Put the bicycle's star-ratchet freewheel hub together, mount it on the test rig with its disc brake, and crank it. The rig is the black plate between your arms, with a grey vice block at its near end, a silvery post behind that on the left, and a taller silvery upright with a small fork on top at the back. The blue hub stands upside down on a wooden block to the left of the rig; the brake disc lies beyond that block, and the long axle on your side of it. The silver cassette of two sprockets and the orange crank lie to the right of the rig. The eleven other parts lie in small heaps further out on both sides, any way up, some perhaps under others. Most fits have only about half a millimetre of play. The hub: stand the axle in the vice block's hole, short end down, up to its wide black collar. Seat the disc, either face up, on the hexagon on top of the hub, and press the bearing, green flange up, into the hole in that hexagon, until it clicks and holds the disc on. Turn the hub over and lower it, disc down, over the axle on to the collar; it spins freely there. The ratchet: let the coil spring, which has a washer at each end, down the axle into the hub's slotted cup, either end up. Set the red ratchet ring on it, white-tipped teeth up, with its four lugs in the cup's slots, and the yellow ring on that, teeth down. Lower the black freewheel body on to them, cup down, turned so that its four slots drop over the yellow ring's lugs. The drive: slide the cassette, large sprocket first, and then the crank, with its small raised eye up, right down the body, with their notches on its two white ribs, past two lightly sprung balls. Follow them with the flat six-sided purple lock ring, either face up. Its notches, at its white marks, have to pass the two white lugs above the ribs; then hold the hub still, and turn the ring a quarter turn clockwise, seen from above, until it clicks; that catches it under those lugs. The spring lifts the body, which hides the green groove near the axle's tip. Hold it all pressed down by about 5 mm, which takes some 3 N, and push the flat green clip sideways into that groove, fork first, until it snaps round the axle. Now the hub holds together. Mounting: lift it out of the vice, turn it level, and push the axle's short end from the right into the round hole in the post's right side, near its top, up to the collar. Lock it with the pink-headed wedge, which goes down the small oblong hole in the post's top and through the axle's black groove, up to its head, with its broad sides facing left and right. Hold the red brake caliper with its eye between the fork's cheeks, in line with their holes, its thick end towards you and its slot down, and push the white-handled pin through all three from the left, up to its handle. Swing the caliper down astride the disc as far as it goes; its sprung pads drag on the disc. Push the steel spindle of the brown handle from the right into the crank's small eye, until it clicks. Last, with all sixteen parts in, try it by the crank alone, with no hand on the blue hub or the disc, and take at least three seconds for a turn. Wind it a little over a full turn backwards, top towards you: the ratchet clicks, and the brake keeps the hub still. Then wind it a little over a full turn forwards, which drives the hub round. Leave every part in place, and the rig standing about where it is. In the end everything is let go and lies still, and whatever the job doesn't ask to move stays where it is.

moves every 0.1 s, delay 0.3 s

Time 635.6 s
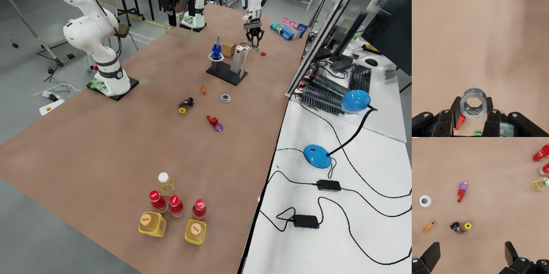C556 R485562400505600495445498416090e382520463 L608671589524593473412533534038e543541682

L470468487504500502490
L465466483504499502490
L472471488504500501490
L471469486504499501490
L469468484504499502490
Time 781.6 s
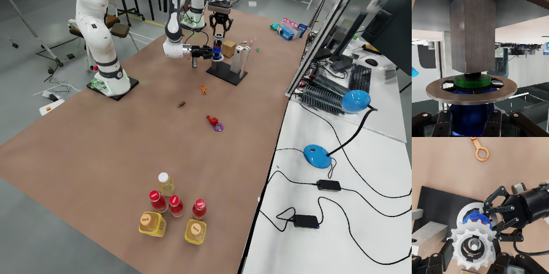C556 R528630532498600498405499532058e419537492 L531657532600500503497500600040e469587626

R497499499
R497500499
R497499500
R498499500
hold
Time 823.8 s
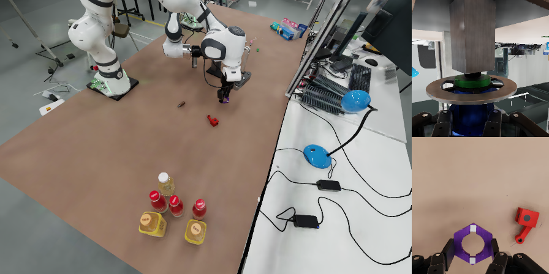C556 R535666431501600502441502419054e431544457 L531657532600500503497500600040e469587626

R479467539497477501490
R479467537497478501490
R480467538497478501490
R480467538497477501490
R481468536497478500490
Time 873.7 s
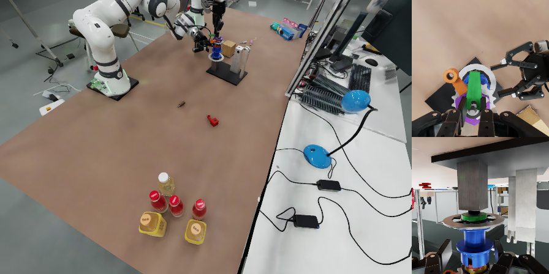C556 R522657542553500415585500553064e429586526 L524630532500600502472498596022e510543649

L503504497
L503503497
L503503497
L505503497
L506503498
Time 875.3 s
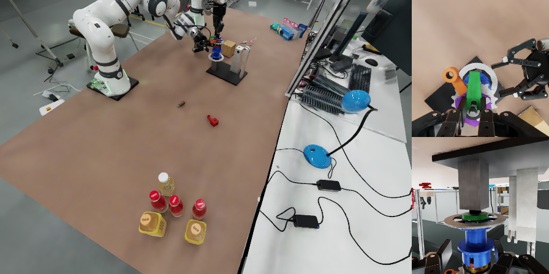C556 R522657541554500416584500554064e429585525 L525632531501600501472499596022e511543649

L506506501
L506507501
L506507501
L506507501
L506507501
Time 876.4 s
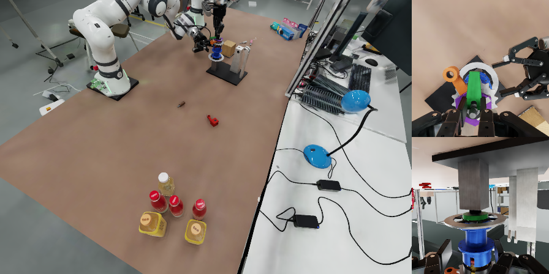C556 R522657541554500416584500554064e429585525 L526633531501600501472500596022e511543649

L506501502
L508501502
L509501502
L510501503
L510501503
L510501503
L510501503
L510501503
L510501503
L510501503
L510501503
L510501503
L510501503
L510501503
L510501503
L510501503
L510501503
L512500503
L514500504
L516500504
L518500505
L518500505
L518500505
L518500505
L518500505
L518500505
L518500505
L518500505
L518500505
L518500505
L518500505
L518500505
L518500505
L518500505
L515499504
L512499504
L509499503
L509499503
L509499503
L509498503
L509498503
L509497503
L509497503
L509497503
L509496503
L509496503
L509495503
L509495503
L509495503
L509495503
L509495503
L509495503
L509495503
L509495503
L509495503
L509495503
L509495503
L509495503
L509495503
L509495503
L509495503
L508495503
L507495503
L506495502
L504495502
L503496502
L502496502
L502496502
L502496501
L502496502
L502496502
L502496502
L502496502
L502496502
L502496502
L502496501
L502496501
L503496501
L503496501
L503497501
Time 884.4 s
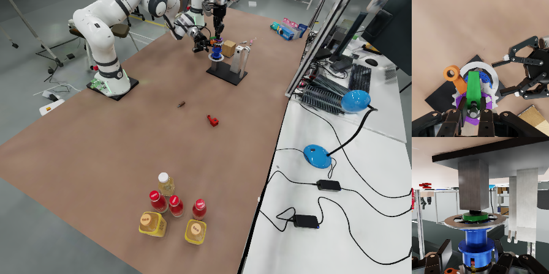C556 R522657541553500415585500553064e429585525 L526633531502600501472500596021e511543649

L500498500
L496498499
L495498498
L495498498
L495498498
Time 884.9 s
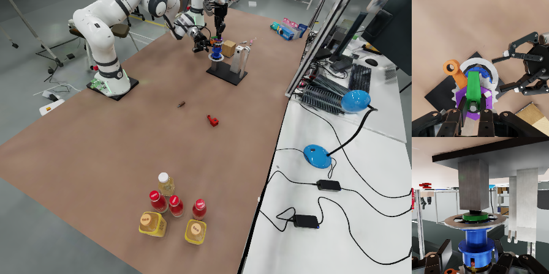C556 R522657541553500415585500553064e429585525 L528632532503600501472500596021e511543649

L495498498
L495498498
L496498498
L496498498
L496498498
L496498498
L497498498
L497498498
L497498498
L500498499
L502499499
L505499500
L507499501
L509500502
L511500503
L511500503
L510500502
L510500502
L510500502
L510500502
L510500502
L510500502
L509500502
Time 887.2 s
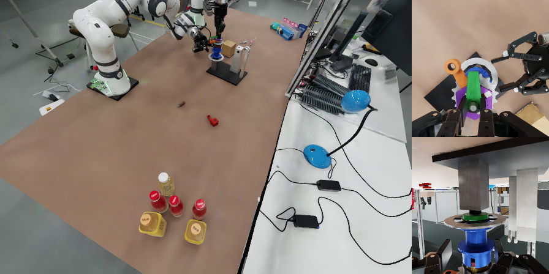C556 R522657541553500415585500553064e429585525 L528632532502600502472499596021e511543649

L509500502
L507500502
L505500501
L505500501
L505500501
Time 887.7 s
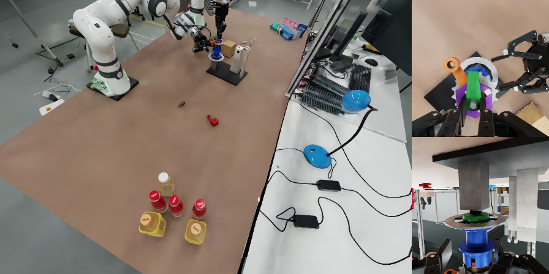C556 R522657541553500415585500553064e429585525 L529632533501600501472499596021e512543649

L505500501
L505500501
L505500501
L505500501
L505500501
L505500501
L505500501
L503500501
L500500501
L500500501500500499514
L500500501500500499514
L500500501500500499514
L497503501500500499507
L491510500
L488515499
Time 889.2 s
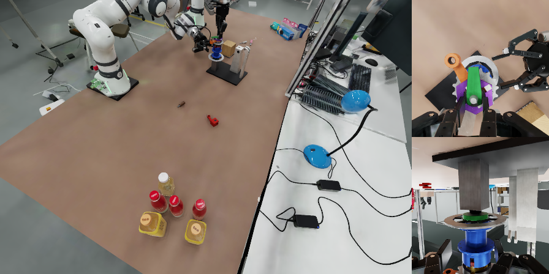C556 R522657541553500416584500553064e429585525 L531631533502600501472500596032e512543650

L488515499
L491511497
L496507495
L499503495
L501500496
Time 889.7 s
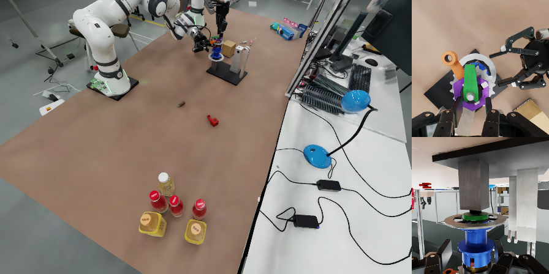C556 R522657541553500416584500553064e429585525 L530631534502600502473499596035e511542650

R508499489500500501495 L502484498
R515498478500500501495 L502468501500498500500
R518498474 L503463502
R519498473 L510464516501494500500
R517499476 L517470529501490501500
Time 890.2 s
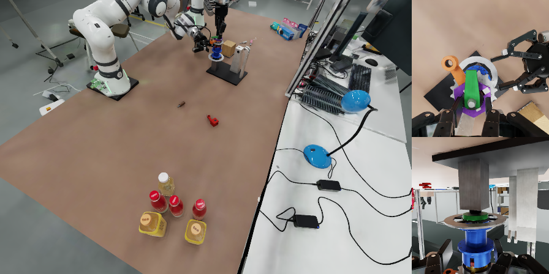C556 R522657541553500415585500553060e430585525 L529632533502600501472500596035e511542650

R514499480502498501500 L523476539501487501500
R511499485502497501492 L526485548501486502500
R508498488502497501492 L526491553501486502500
R507498489502497501495 L525496554501485502500
R506498491502497501500 L517498543500489502500
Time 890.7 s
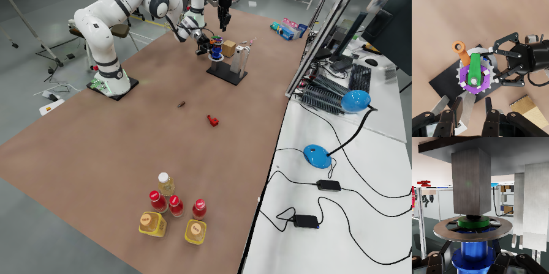C556 R527657533551499414586500551057e433585522 L535622536504600500464502593035e511539654

R505497493502497501500 L516498542500489502500
R504496494502497501500 L517498542499488502500
R503494495503498501500 L520498545499486502500
R503495495503498501500 L515497538498489502500
R504495495503498501500 L516497539498489502500
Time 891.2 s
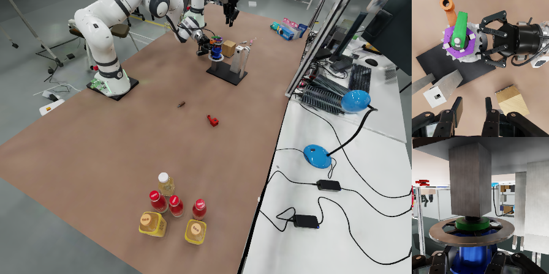C556 R529656531551498414586501551051e433584521 L545621550504600502450500586035e511532663

R504495495502498501500 L517497541498488502500
R504495495502498501500 L520498545499486502500
R504495495502498501500 L515497537499489502500
R504494495502498501500 L516497538498489502500
R505492495502498501500 L516497538498488501500
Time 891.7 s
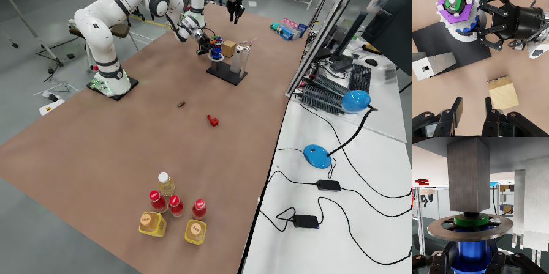C556 R529655531552499414586500552051e433583521 L554622562504600502438500578035e509528671

R505491495502498501500 L518498542498487501500
R505491495502498501500 L514497535498489502500
R505490495502498501500 L512497533497490502500
R504489495502498501500 L510497529497491502500
R504489495502498501500 L508497526498491502500
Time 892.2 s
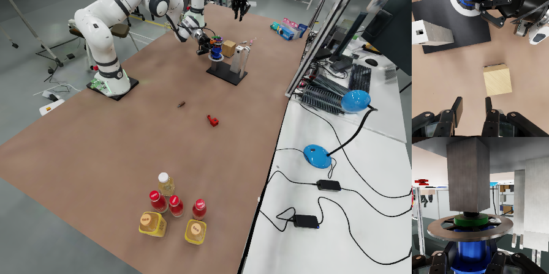C556 R529655531552499414586500552051e433583521 L563622575504600503427501569035e508525677

R504488495 L507497524498492502500
R503488495 L505497520498493502500
R503487495 L503497516498494502500
R503487495 L502497514498495502500
R503487495 L501497512497496502500
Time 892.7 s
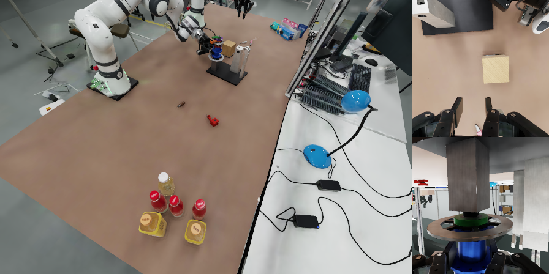C556 R529655531552499415585500552051e433582521 L569622584504600503421501561035e507524682

R503487495 L501497512497496502500
R502484494 L499497510498497502500
R501482494 L497497508498498502500
R500483494 L496496505498498502500
R499485494 L496496504498499502500
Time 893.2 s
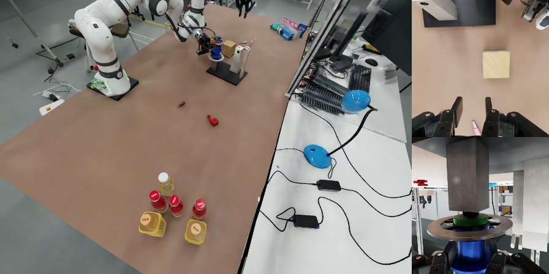C556 R529655531553500415585500553051e433581521 L571623588504600503418501557035e506523684

R499487495 L496496504498499502500
R499487495 L496496504498499502500
R499487495 L497497504
R499487495 L498498503
R499487495 L499499502
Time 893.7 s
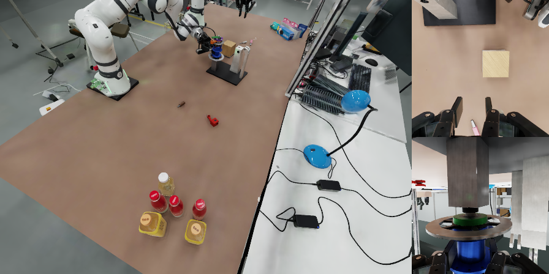C556 R530654531554501416584501554051e433578520 L571622588503600503417501556035e506523684

R499487495
R500487496
R500488497
R500489498
R500491498
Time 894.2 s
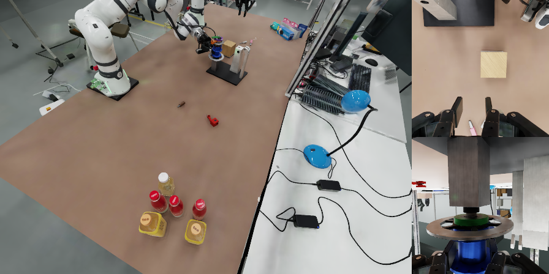C556 R529654530554503416584500554051e433577519 L570621589502600501417501555035e505522686

R500492498
R500492498
R500493498
R500493499
R500493500
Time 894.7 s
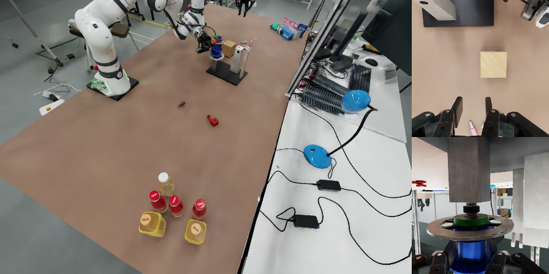C556 R529653530554503416584500554051e433576519 L570622589502600501417501556035e505522686

R500494502
R500499503
R501510506
R500523508501497504500
R499528507501497504500
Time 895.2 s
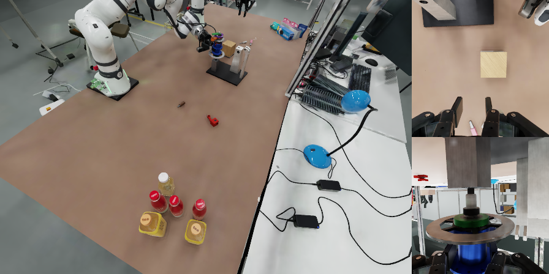C556 R529647528551499414586498551051e432575519 L570622589502600501417501556035e505522686

R501526507501497504500
R502520505501498503500
R503511502
R502505501
R502500501
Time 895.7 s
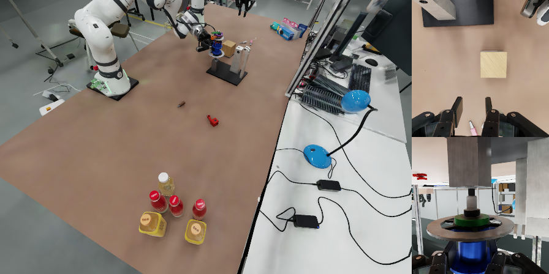C556 R529649529553499415585500553051e432575519 L570622589502600501417501556035e505522686

R502499501
R502499501
R502497501
R503496502
R503494502
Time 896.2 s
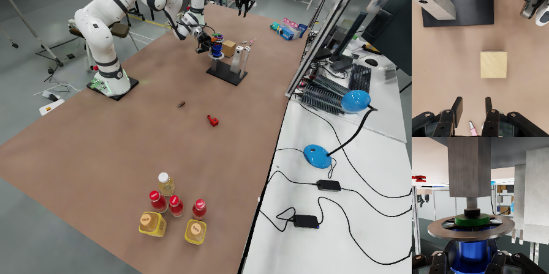C556 R529651530554500416584501554051e432576519 L570622589502600501417501556035e505522686

R503492502
R502490502
R501488502
R500486501
R499484501
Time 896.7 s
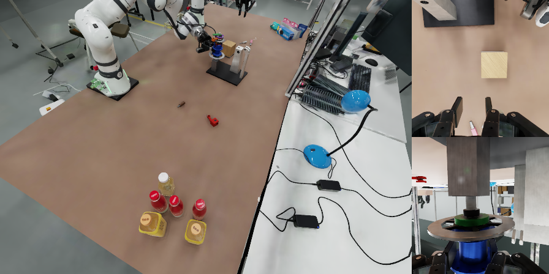C556 R530651529553501415585501553051e432576519 L571622589502600501417501556035e505522685

R499484501
R499484501
R499484501
R499485501
R499486500
R498490500
R497496499
R495502498
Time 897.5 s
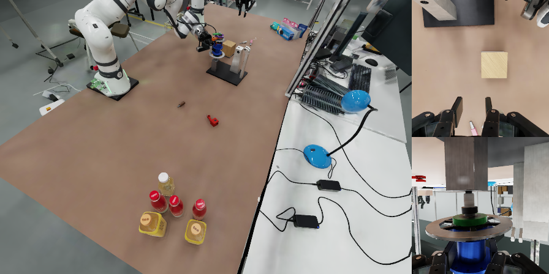C556 R530648530553501415585501553051e432575519 L571622589502600501417501556035e505522685

R495505497
R496506498
R497504498
R498503498
R498503498
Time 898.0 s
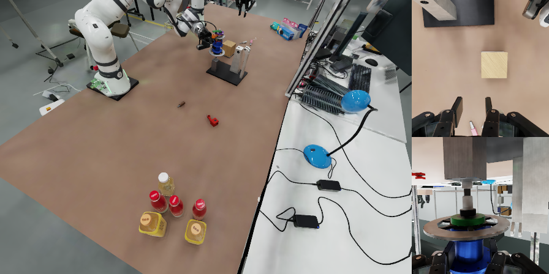C556 R530646530553501415585501553051e432573518 L571622589502600501417501556035e505522685

R499502499
R499502499
hold
hold
hold
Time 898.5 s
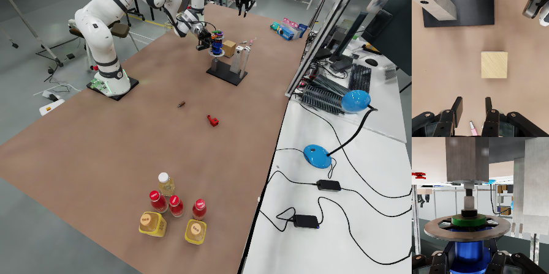C556 R530646530554500416584501554051e432573518 L571622589502600501417501556035e505522685

hold
hold
R500501499501501500460
R500501500501500500460
R501500500500500500460
R501500501500500499460
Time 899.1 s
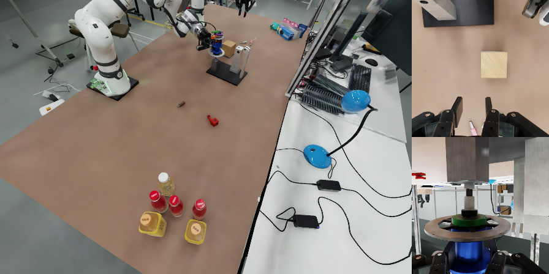C556 R529647530553500416584501553049e432573518 L571622589502600501417501556035e505522685

R502499501500500499460
R502499501500500499460
hold
hold
hold
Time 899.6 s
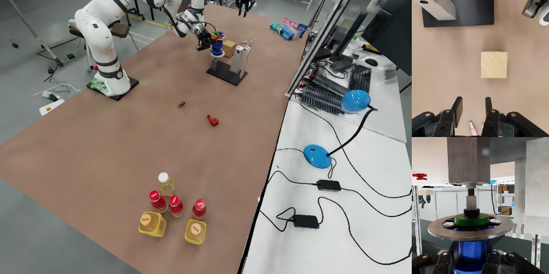C556 R529647530553501415585500553039e432573518 L571622589502600501417501556035e505522685

hold
R501497501
R501494501
R501491501
R501488501
R501486501
R501483501
R501482501
R501481500
R501484500
R500488500
R499492499
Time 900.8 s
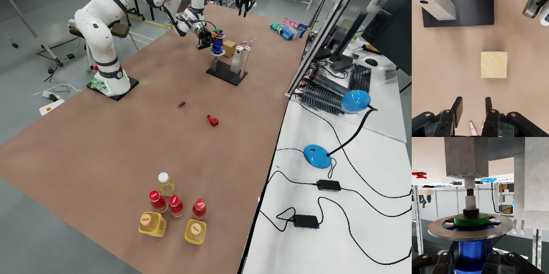C556 R529644530553500415585499553039e431572518 L571622589502600501417501556035e505522685

R499494499499499503490
R498495499499499503490
R498495499499499503490
R498495499499499503490
R498497499
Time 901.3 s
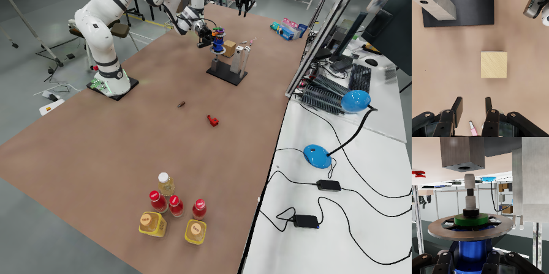C556 R530642530553500415585497553039e431571518 L571622589502600501417501556035e505522685

R499498499
hold
R500502500
R501504500
R501504500
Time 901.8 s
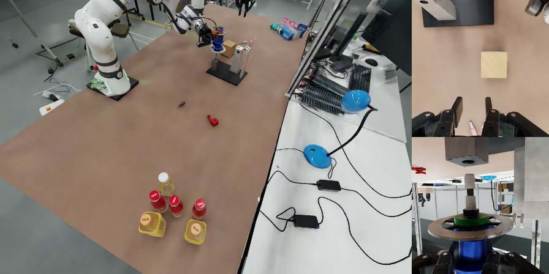C556 R529640530553500415585500553039e430569518 L571622589502600501417501556035e505522685

R502504500
R502503500
R501502500
hold
hold
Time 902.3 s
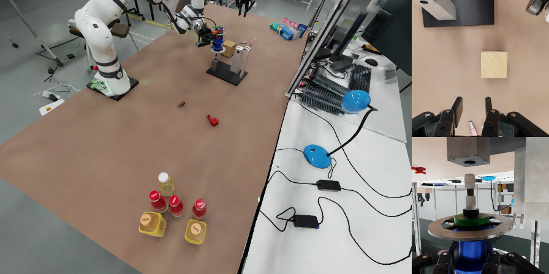C556 R529640530554500416584501554039e430569517 L571622589502600501417501556035e505522685

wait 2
R502496496504499496490
R504491491507498492490
R507492485512496486490
R508495479516495483490
R508499476518494480490
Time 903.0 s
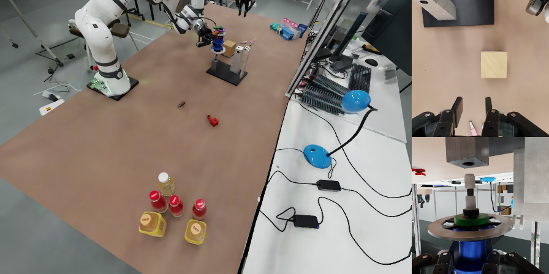C556 R530640530554502416584499554039e430568517 L571622589502600501417501556035e505522685

R507502475519493479490
R507502476519493479490
R508502478519492479490
R508501479519492479490
R509501480520492479490
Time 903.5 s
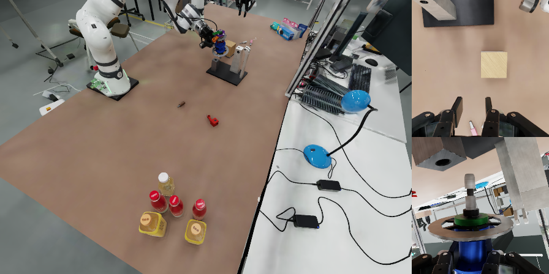C556 R533641523557509418580471552039e431561511 L571622589502600501417501556035e505522685

R508500480519493480490
R508500481518493481490
R508499483517494483490
R508499485516494484490
R507498486515495485490
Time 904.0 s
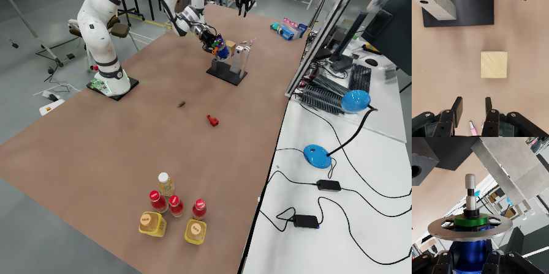C556 R536645515563515424567440544039e430554504 L571622589502600501417501556035e505522685

R507498487515495486490
R507498488515495486490
R508498488515495487490
R508497488514496487490
R508497489513496488490
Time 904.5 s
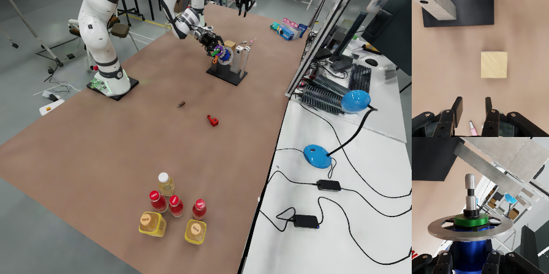C556 R538647508568519429554422531039e429549499 L571622589502600501417501556035e505522685

R507497490513496489490
R507498491513496489490
R507497491513496489490
R508497491513497490490
R508497492513497490490
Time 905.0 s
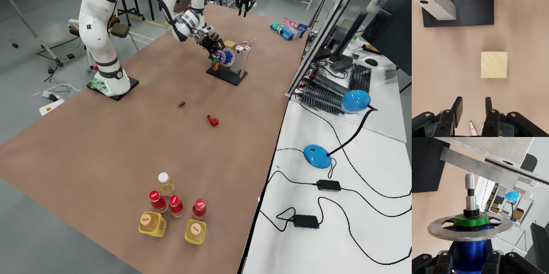C556 R540649503572522434543411516039e428547495 L571622589502600501417501556035e505522685

R509497492513497490490
R510497493513497490490
R511498493513497490490
R513498497514497490490
R514498501514497490490
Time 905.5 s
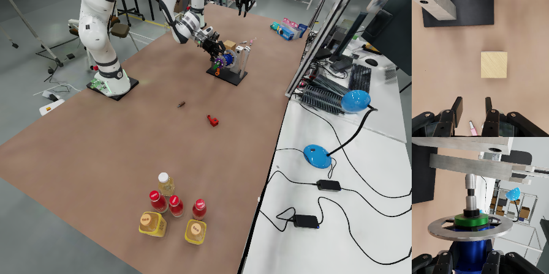C556 R542651499574525438533405500039e428545491 L571622589502600501417501556035e505522685

R511496504510497492490
R510494507506497494490
R509493510503497496490
R510493512501497497490
R512493514501497497490
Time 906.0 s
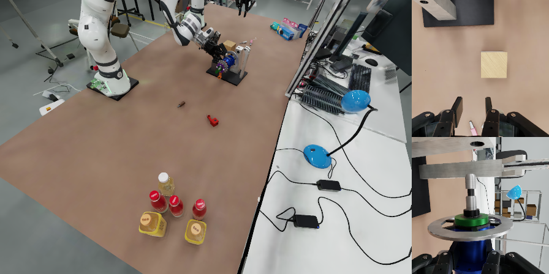C556 R545652497577528442524404485039e428544489 L571622589502600501417501556035e505522685

R513493516500497497490
R513494514500497498490
R511495512500497498490
R510497510499498498490
R510497509
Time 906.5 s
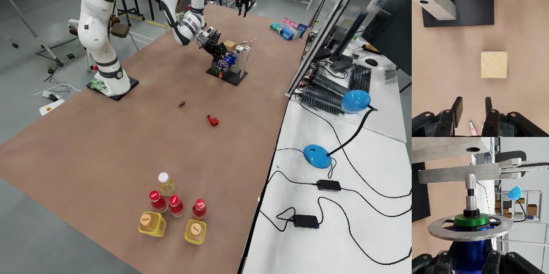C556 R546652499577528443523404483039e428544489 L571622589502600501417501556035e505522685

R510497509
R510497509
R509498508
R507500505
R504501502
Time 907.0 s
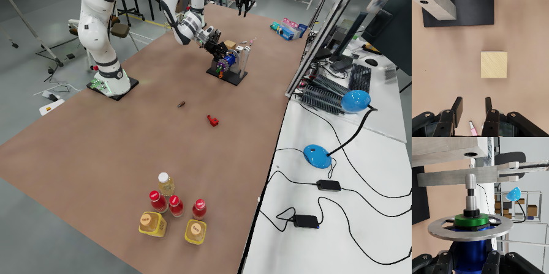C556 R546651500578528444522404483039e428544489 L571622589502600501417501556035e505522685

R502500499
R501499498
R500497497
R499497498
R499498499
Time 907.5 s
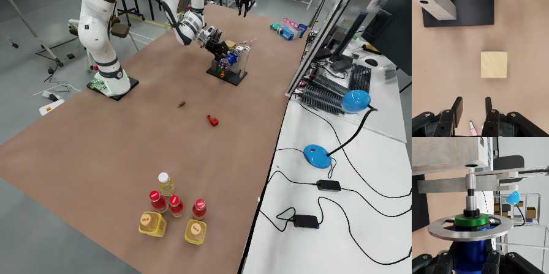C556 R549651502579527445522404483039e429545490 L571622589502600501417501556035e505522685

R499498500
hold
hold
hold
hold
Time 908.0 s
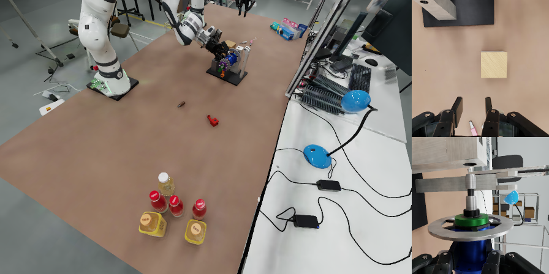C556 R549651502579526444521403485039e430546490 L571622589502600501417501556035e505522685

R502498503500499501490
R504498506
R505498508499498501490
R506499509
R506501510
R506503510
R507504510
R506506508
R505506507
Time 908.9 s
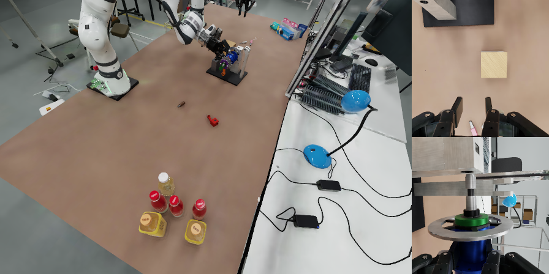C556 R550649504580525445522403486039e429546490 L571622589502600501417501556035e505522685

R505506508
R505506508
R505505508
R505505508
R504505508
R504505508
R504504508
R503504508
